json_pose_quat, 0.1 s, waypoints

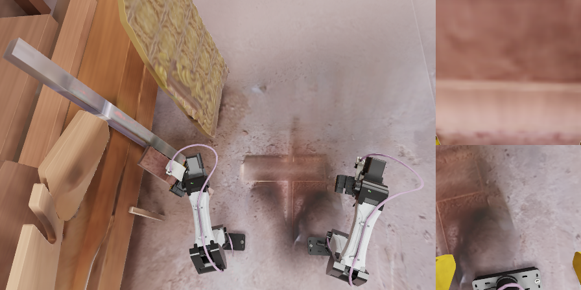R 190 -282 263, 32 -5 -95, -17 -99 -1, 94. L 223 395 221, 23 72 -66, 93 -36 -7, 82. Camera -120 0 1420, 37 18 -91, 7 -98 -17
{"right": {"position": [0.190, -0.282, 0.263], "rotation": [0.011, 0.983, -0.086, 0.163], "gripper": 0.094}, "left": {"position": [0.223, 0.395, 0.221], "rotation": [0.260, -0.759, -0.503, -0.321], "gripper": 0.082}}

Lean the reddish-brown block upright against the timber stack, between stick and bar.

{"right": {"rotation": [0.013, 0.983, -0.087, 0.162]}, "left": {"position": [0.219, 0.447, 0.252], "rotation": [0.317, -0.682, -0.533, -0.388], "gripper": 0.041}}
